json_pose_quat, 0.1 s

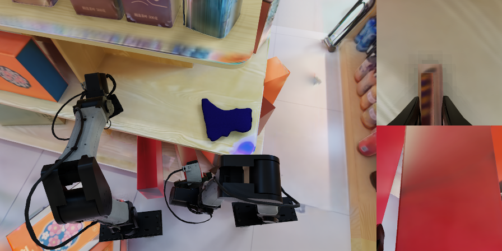R 155 6 194, 65 10 -75, 18 -98 2, 97. L 386 289 392, 52 21 -83, 41 -91 3, 21. Camera -89 25 1103, 47 -3 -88, -10 -100 -2
{"right": {"position": [0.155, 0.006, 0.194], "rotation": [0.024, -0.933, -0.085, -0.350], "gripper": 0.097}, "left": {"position": [0.386, 0.289, 0.392], "rotation": [0.048, -0.934, -0.204, -0.290], "gripper": 0.021}}

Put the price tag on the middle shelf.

{"right": {"gripper": 0.098}, "left": {"position": [0.383, 0.291, 0.375], "rotation": [0.067, -0.936, -0.208, -0.278], "gripper": 0.005}}
